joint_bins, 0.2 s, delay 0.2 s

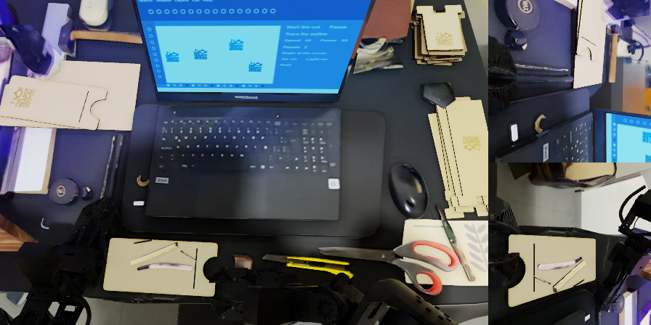R joints 15 -19 46 -90 26 1 35, 105 120 18, 0 80 -60, 100 1 1, 25. L joints -19 48 -124 -64 72 -73 39, 254 349 13, 87 -4 -49, -4 -100 0, 7. Camera 153 30 716, 27 7 -96, 6 -100 -6

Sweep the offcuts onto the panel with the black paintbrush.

126 129 129 132 127 128 128 50 128 128 128 128 127 128 129 6
